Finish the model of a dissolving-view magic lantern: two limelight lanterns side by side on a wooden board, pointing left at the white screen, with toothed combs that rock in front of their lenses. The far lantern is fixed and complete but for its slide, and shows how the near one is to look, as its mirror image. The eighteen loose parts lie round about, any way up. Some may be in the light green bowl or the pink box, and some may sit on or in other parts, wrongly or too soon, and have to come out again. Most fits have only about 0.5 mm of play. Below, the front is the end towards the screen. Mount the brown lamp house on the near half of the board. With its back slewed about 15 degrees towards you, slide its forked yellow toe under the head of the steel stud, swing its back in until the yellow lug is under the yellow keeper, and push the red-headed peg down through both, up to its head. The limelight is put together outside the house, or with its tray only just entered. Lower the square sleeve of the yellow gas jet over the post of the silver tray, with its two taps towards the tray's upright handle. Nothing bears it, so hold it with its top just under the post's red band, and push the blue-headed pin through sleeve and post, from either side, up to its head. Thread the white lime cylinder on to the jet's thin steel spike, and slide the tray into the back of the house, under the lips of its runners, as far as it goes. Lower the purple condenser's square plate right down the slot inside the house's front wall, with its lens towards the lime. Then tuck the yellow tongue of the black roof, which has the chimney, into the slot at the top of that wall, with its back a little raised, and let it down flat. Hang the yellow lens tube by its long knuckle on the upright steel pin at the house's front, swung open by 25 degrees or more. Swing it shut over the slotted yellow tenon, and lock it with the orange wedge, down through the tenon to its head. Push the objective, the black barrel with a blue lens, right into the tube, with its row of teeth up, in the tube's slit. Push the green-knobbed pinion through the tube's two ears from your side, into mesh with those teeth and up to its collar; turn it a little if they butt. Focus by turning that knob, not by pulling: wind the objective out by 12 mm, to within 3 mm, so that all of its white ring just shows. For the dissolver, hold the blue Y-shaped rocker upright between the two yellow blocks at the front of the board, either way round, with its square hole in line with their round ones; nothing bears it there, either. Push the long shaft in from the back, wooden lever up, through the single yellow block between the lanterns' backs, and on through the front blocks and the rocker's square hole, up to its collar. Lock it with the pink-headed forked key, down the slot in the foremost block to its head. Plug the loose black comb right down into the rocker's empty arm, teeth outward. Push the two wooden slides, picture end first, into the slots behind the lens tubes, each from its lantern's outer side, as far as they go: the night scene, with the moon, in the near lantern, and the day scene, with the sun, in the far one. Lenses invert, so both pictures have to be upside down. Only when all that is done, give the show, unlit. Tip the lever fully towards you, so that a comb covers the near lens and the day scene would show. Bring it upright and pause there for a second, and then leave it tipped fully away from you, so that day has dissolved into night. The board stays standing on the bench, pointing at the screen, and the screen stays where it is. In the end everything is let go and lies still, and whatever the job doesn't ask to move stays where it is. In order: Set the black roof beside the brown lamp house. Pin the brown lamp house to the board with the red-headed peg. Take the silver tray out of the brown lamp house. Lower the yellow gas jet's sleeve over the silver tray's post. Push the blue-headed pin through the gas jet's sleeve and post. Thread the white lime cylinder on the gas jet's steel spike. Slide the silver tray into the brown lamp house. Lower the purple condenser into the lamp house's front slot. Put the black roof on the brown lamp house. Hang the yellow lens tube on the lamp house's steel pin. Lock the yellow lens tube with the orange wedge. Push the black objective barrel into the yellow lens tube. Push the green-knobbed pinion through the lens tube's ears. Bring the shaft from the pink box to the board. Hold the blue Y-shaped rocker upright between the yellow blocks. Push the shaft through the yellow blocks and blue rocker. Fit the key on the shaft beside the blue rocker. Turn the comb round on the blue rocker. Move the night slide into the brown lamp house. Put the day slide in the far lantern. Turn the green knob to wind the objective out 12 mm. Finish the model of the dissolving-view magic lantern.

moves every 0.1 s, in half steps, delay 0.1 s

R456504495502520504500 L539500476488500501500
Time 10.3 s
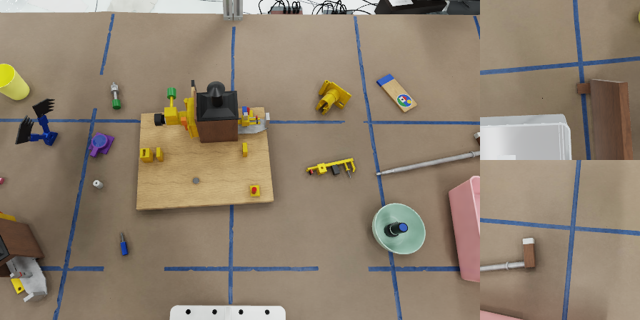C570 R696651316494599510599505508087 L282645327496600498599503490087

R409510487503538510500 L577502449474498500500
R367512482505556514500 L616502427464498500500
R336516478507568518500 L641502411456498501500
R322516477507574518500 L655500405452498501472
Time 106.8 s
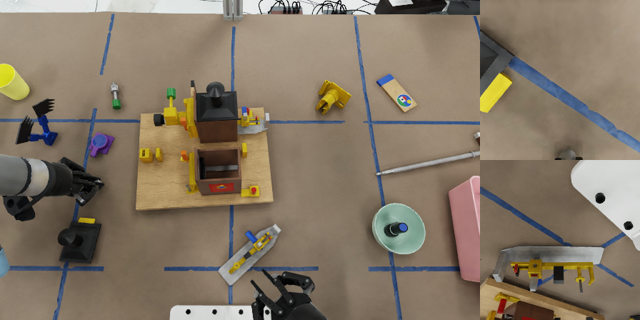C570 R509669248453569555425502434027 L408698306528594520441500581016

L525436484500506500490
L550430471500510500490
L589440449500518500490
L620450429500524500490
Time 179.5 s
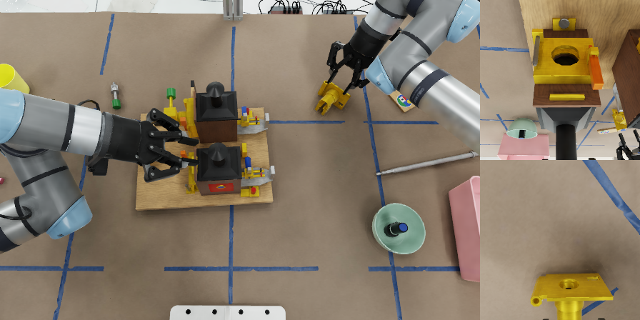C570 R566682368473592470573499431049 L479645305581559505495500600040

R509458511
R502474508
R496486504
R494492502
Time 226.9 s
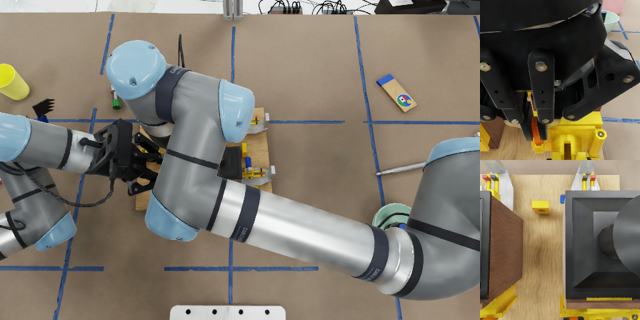C570 R468666313504600500505500400010 L462670304571570504506499400032

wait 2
R500504500
R500504500
R500504500
R500504498500500498514 L500500500500500500514
R500504498500500498512 L500500500500500500512
R500504498500500498512 L500500500500500500512
R502504498500500498512 L500500500500500500512
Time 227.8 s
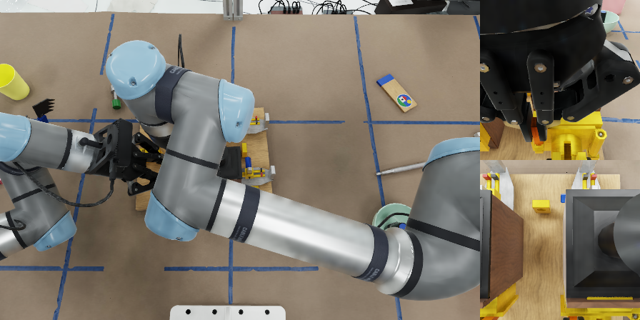C570 R468666313504600500505500400010 L462670304571570504506499400032

R500500498500500500507 L500500500500500500509
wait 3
L482482499
L464466498
R498476500 L446448497
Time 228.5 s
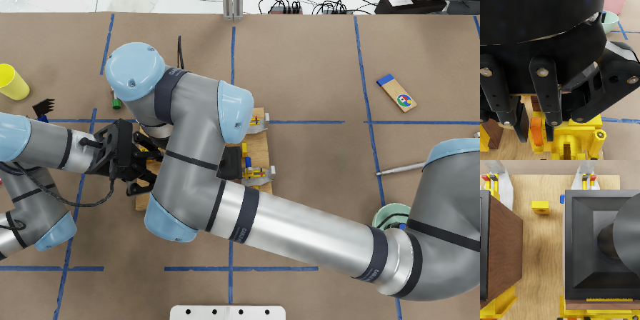C570 R468666313505600500505500400022 L461670304571570504506499400044

R496452500 L434438498
R496428500 L448448497
R492408502 L462464498
R498390502 L478478499
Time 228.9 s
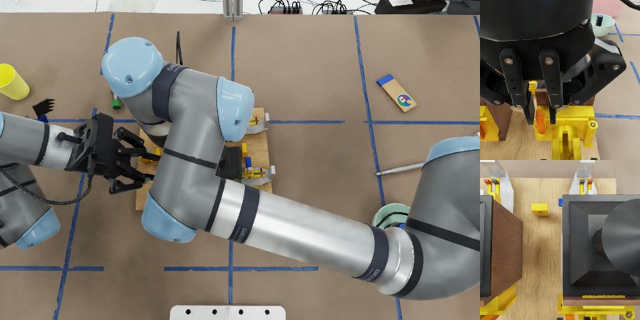C570 R468663312505600500505500400022 L455664304571570504506499400044

R506378500500502500500 L488488501
R538380492500510500506 L494494500
R567384482500518502506 L496496500
R603412474502530502520
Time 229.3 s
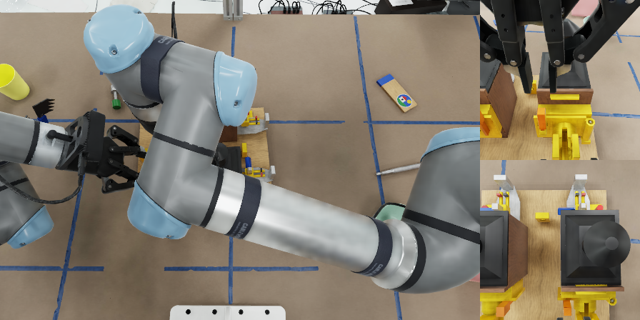C570 R469649312505600500504500400022 L453661304571570504506499400044

R632442466502538502520
R654468461502544502515
R668482458502546502514
R676492455502548502500
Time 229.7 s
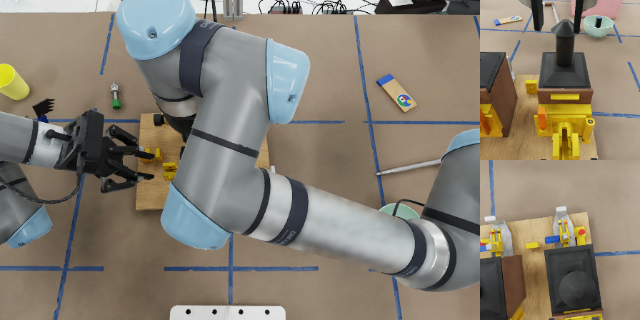C570 R483640308504600500490501401040 L453661304571570504506499400044

R680496453502548502500
R681496453502548502500
R681498453502546502500
R681498453500546502500
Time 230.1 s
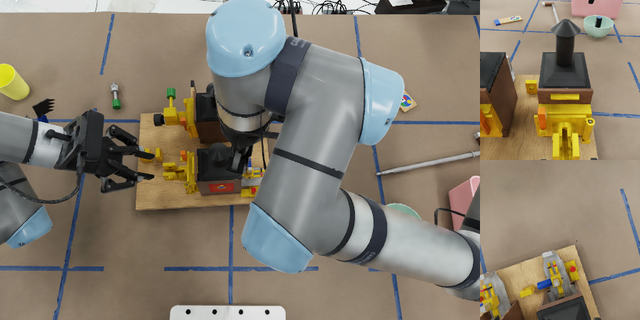C570 R505640302503600500470501405042 L453661304571570504506499400044

R681498451500546502500
R679506451500546502500
R677512451502546502500
R674528453502544502500
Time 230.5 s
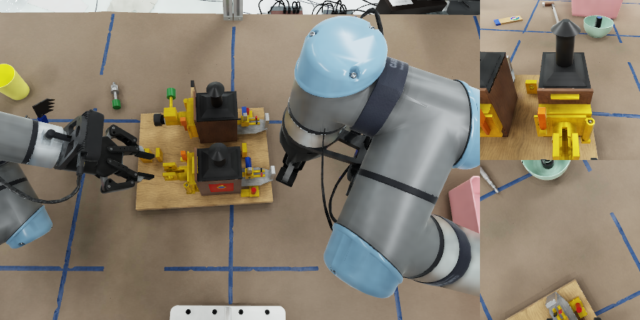C570 R524640297503600500455501411042 L453661304571570504506499400044

R668542456502544502500
R664558458502544502500
R662570458500544502500
R660580458500544502500
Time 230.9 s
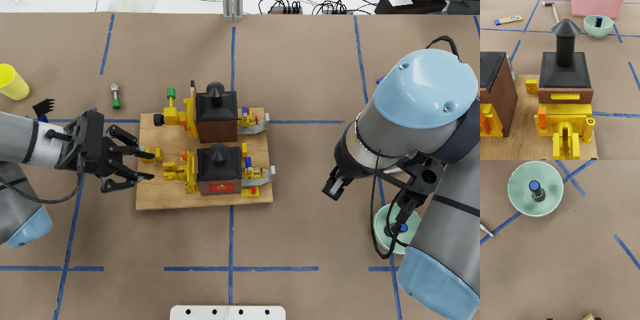C570 R547645291502600500437501422042 L453661304571570504506499400044

R658584458500542502500
R658586458500542502500
R656588457500542502500
R656588457500542502500
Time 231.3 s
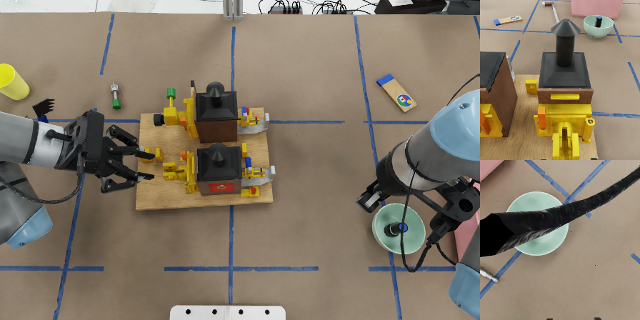C570 R567655286501600500424501435042 L453661304571570504506499400044

R658590456502542502500
R636578464502536502500
R614566469502530502500
R579544479500520502500
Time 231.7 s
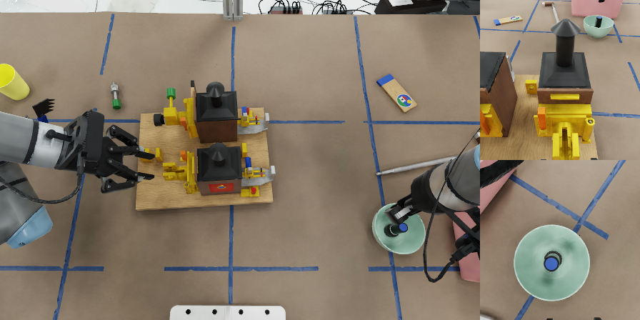C570 R583664281500600500415500447042 L453661304571570504506499400044

R549528487500512500500
R528516494500508500500
R514510497
R506506500
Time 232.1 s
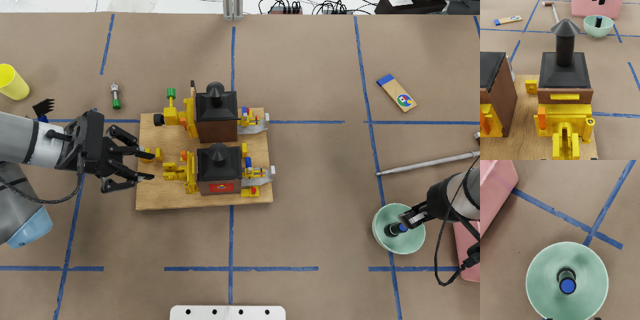C570 R592669279500600501411500455042 L453661304571570504506499400044

R504504500
R502504502
hold
hold
